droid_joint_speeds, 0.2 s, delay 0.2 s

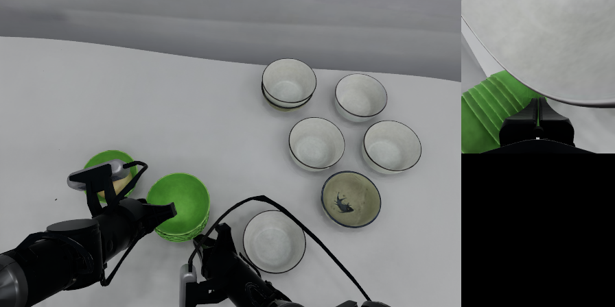R joints 49 134 -48 5 -47 -60, 289 61 46, 55 60 -57, -71 -2 -70, 0. L joints -32 99 -39 55 14 -104, 316 153 127, 48 -7 -87, -31 92 -25, 3. Camera 163 -7 751, 40 4 -91, 11 -99 0

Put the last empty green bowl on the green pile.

[0.00, 0.00, -0.01, 0.00, 0.00, 0.00, 1.00, -0.01, -0.14, 0.00, -0.37, 0.09, 0.39, 0.87]
